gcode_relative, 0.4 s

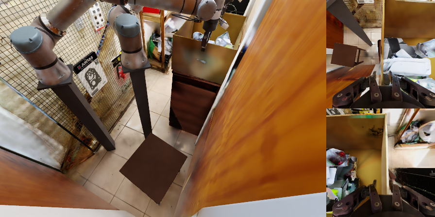R 295 -966 245, 7 7 -99, 74 -68 0, 44. L -44 -647 244, 0 0 -100, 73 -68 0, 44. Camera -752 -154 746, 55 -18 -81, -30 -95 0

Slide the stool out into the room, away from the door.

T1 G91 G1 X16.4 Y18.2 Z36.9 A0.0 B0.0 C0.0 S83.6
T2 G91 G1 X-2.5 Y2.3 Z39.0 A0.0 B0.0 C0.0 S43.4
